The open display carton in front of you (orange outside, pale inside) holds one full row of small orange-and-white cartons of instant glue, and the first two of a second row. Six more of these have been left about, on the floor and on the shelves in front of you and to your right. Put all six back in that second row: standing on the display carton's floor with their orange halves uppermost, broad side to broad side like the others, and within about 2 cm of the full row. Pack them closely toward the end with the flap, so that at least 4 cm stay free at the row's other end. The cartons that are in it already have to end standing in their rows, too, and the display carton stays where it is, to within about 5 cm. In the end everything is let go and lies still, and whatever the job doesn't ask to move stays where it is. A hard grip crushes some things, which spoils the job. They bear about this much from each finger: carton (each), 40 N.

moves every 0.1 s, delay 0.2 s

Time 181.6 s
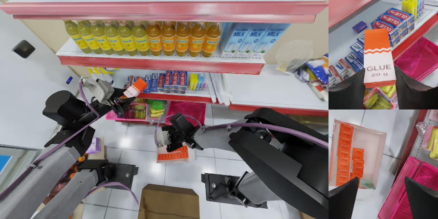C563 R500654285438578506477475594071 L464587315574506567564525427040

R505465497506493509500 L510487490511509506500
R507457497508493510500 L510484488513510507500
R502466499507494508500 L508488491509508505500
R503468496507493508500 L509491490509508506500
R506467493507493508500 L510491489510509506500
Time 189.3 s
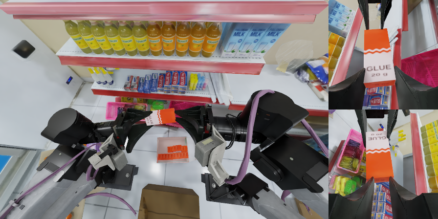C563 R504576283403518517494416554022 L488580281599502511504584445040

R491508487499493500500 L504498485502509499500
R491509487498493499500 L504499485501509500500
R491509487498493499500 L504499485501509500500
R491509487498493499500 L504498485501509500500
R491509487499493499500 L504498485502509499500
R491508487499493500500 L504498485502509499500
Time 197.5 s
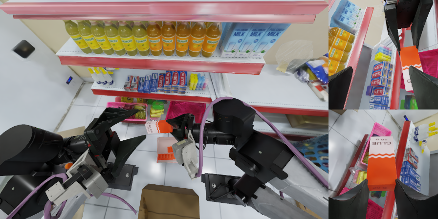C563 R497594281408536513481428567035 L481569274597501522512581443086

R496526511495509488500 L484506536489488498500
R494528510494508486500 L482506540489487498500
R496519509496507490500 L489505526491493498500
R496518510497507490500 L489504523492494497500
R496521509496507489500 L485502526492492497500
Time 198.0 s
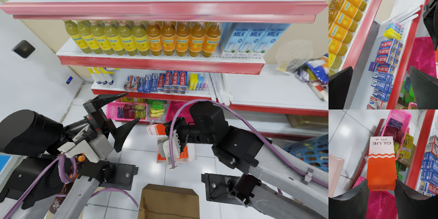C563 R495607282416553514474439575035 L474571289590504543526575439086

R494527508495507487500 L480504534490490497500
R497521507496506490500 L486504525492493497500
R496520508497507490500 L485504524493494496500
R495522508496507489500 L481503526493493496500
R493528507495507487500 L477506532491491496500
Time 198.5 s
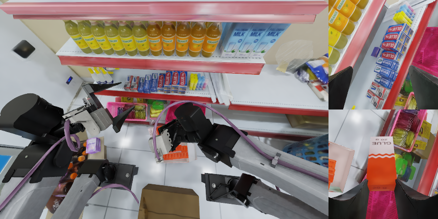C563 R493616284425565515471448580035 L467571301583505555536570438086

R497523506496506490500 L484505523492494496500
R496526506496507489500 L493502511495498497500
R494532506494509487500 L499499503498500498500
R494531505495508487500 L500498501
R497536504495509486500
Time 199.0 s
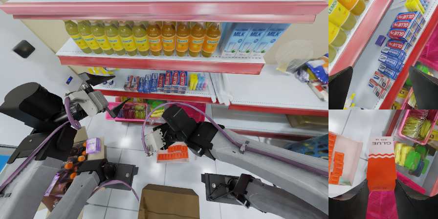C563 R490628285438577514470460586035 L460573311578507562544565438086

R496537504495510485500
R496535504495509486500
R498538502495509485500
R498539502496509485500
R497538501497509486500
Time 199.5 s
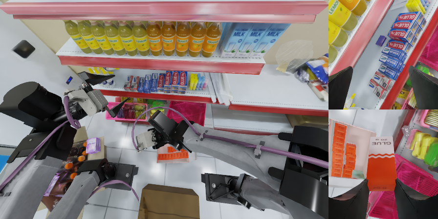C563 R489643285454588511472474592035 L460573311578507562544564437086

R499540500496509485500
R500542500496510485500
R499540500497509485500
R500543498497509485500
R499543497497509485500
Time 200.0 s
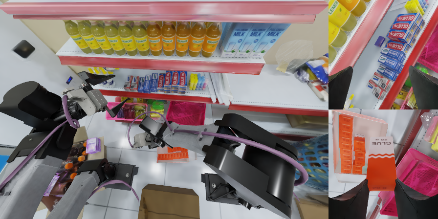C563 R487659284473596508478486596035 L460573311578507562544563436086

R499544498497509485500
R502545496497509485500
R503546496497509485500
R504545495497509486500
R504534496499507489500
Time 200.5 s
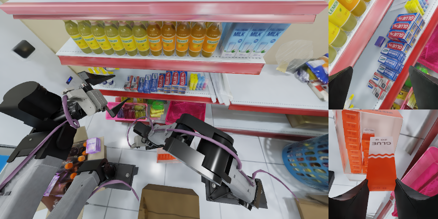C563 R485674282489599503485495599035 L460573311578507562544563437086

R506529495499506490500
R506525496500505491500
R506525496500504492500
R509523495500503491500
R509521495500502492500
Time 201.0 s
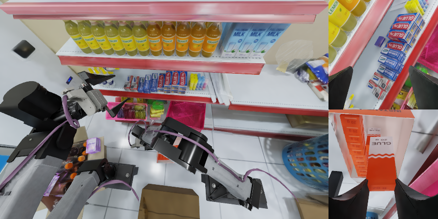C563 R484686281500600500494500600035 L460573311578507562544563437086

R507518497500502493500
R507516497500501494500
R508515497500501494500
R509515497500501494500
R509516496500501493500
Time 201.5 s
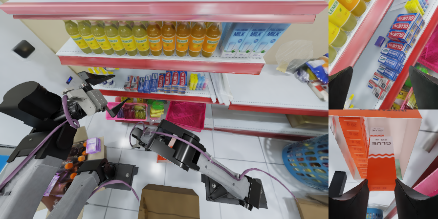C563 R485692280505600499497501600035 L460573311578507562544563437086

R509513497500500494500
R508511497500500495500
R508508498500499496500
R507507498501499496500
R508508498500499496500
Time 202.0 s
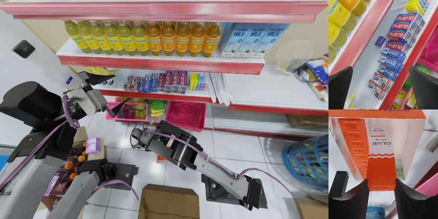C563 R485694279507600498499502600035 L460573311578507562544563437086

R508507498500499496500
R508506498500499496500
R505504499
R501502500
hold
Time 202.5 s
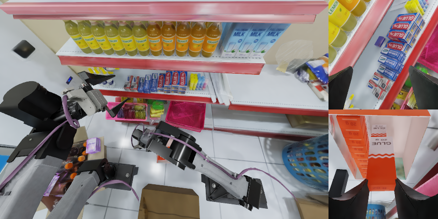C563 R487696279511599498499502600035 L460573311578507562544563437086

hold
hold
hold
R503514500
R505527500501501500500
R507539499
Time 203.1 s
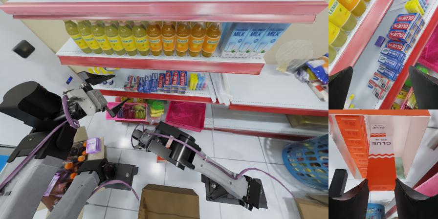C563 R487696279511599498498502600035 L460573311578507562544563437086

R507542499
R504539500
R502533501
R500526502
R500521502
